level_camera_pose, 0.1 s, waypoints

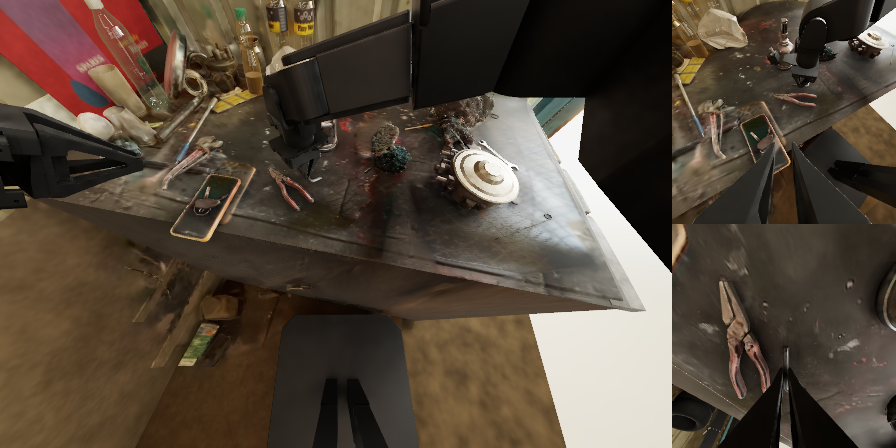R -73 322 325, -1 100 0, 77 1 63, 6. L -265 164 189, 49 65 58, 77 0 -64, 19. Base. Camera 352, 0 86 50, 100 0 0
R482580331499600500577501563006 L434541297549565558577500436019 B500500500

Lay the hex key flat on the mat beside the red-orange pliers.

R481582331500600499577501564000 L434541297550565557576499435020
